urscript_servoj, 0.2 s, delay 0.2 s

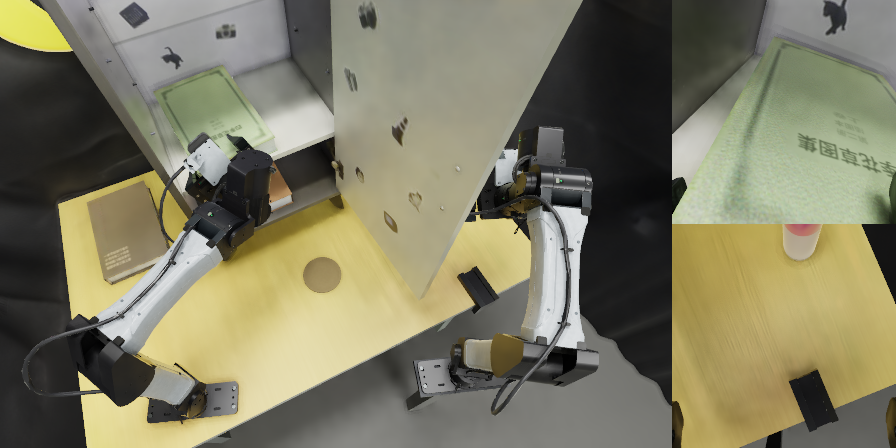R joints -14 77 98 -85 -6 -10, 272 -356 303, 45 0 -89, -3 -100 -2, 98. L joints -39 88 86 -21 -67 -42, 399 186 373, 86 49 -16, 51 -79 33, 96. Camera -122 -19 971, 50 -3 -87, -10 -100 -2
servoj([-0.2409, 1.3460, 1.7148, -1.4808, -0.1109, -0.1808]) # right
rq_move(0) # right
servoj([-0.6793, 1.5401, 1.4962, -0.3731, -1.1623, -0.7256]) # left
rq_move(5) # left

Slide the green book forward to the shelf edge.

servoj([-0.7944, 1.5923, 1.5515, -0.3457, -1.0856, -0.7527]) # left
rq_move(6) # left
